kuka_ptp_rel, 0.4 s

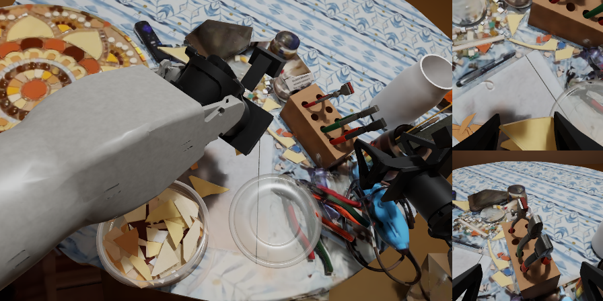R joints 32 -3 -2 126 -5 -27 0, 437 -238 182, 92 1 -38, 0 -100 -4, 89. L joints 47 41 -75 -104 75 50 -13, 513 -20 150, 22 -49 -85, -78 -61 15, 49. Camera 278 165 629, 36 -28 -89, -23 -95 20

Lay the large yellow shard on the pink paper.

R: GRIP(89.2)
L: PTP_REL {A1 2.46, A2 0.24, A3 -2.69, A4 0.74, A5 4.45, A6 -0.12, A7 -4.02}
L: GRIP(35.0)
